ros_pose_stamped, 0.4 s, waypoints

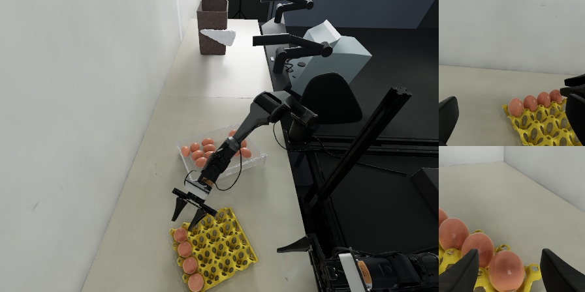R 454 153 95, 44 84 -32, 89 -46 3, 54. L 185 309 224, 99 8 -12, 9 -99 5, 98. Camera 330 399 736, 3 -66 -75, -100 -5 0
right_pose: {position: {x: 0.4543, y: 0.1527, z: 0.0946}, orientation: {x: -0.690, y: -0.430, z: -0.503, w: 0.294}}
right_gripper: {position: 0.0538}
left_pose: {position: {x: 0.1849, y: 0.3093, z: 0.2237}, orientation: {x: -0.748, y: -0.051, z: -0.662, w: 0.009}}
left_gripper: {position: 0.0982}

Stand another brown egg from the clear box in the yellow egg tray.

right_pose: {position: {x: 0.4374, y: 0.1103, z: 0.1353}, orientation: {x: -0.768, y: -0.399, z: -0.472, w: 0.168}}
right_gripper: {position: 0.0548}
left_pose: {position: {x: 0.1850, y: 0.3092, z: 0.2237}, orientation: {x: -0.748, y: -0.051, z: -0.662, w: 0.008}}
